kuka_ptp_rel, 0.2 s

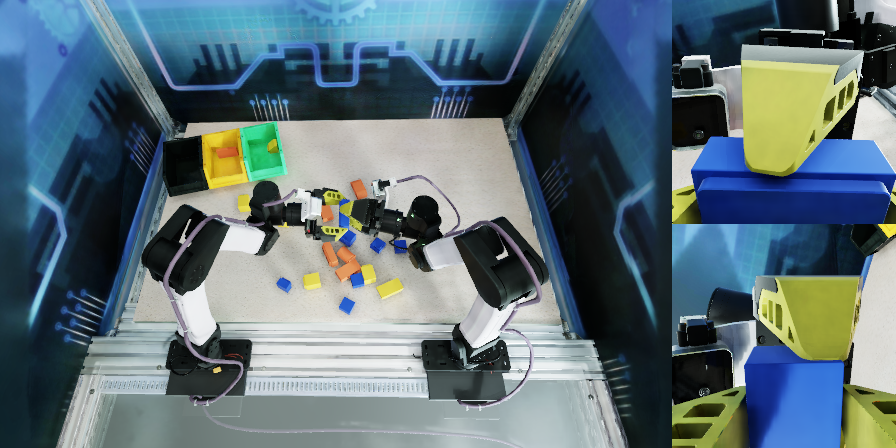R joints 25 98 31 72 -52 79, 290 -24 201, 22 97 5, 25 -1 -97, 37. L joints -28 107 43 65 64 12, 288 -20 191, -4 -100 0, -97 4 -22, 63. Camera -159 -27 943, 49 3 -87, 1 -100 -3

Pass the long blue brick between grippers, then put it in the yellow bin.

R: PTP_REL {A1 -0.11, A2 -0.29, A3 -0.15, A4 -0.21, A5 -0.05, A6 -0.02}
R: GRIP(56.0)
L: PTP_REL {A1 -0.14, A2 0.07, A3 0.05, A4 0.18, A5 -0.34, A6 -0.01}
L: GRIP(45.9)
